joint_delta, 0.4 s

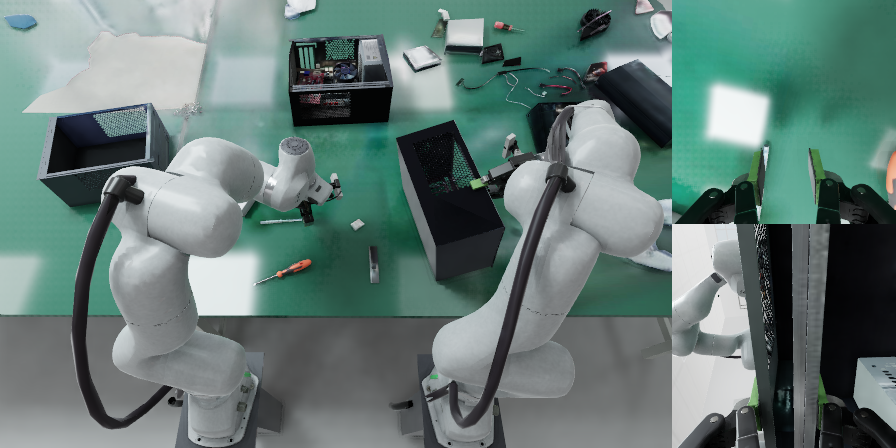R joints -10 24 -26 -111 53 61 -60, 439 -344 279, -20 96 -18, 3 -18 -98, 44. L joints -12 18 -10 -133 6 150 48, 482 110 57, 0 -1 -100, -96 -28 0, 43. Camera -156 -6 1169, 48 2 -88, 1 -100 -1

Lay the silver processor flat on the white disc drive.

R505498499501486510494460 L364581512640507436176507
